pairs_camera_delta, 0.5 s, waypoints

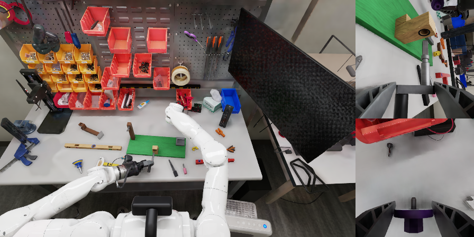R 19 30 1234, 14 17 98, 94 27 -18, 48. L -157 265 1046, 76 -7 64, 53 -51 -68, 49. Camera 1046, 3 -62 -78

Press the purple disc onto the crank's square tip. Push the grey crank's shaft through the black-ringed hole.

R: position x=+0 y=+0 z=+0 rotation rx=+0.1 ry=+0.0 rz=+0.1 grip=-43 | L: position x=+1 y=-4 z=+10 rotation rx=+0.1 ry=-0.4 rz=-0.2 grip=-43
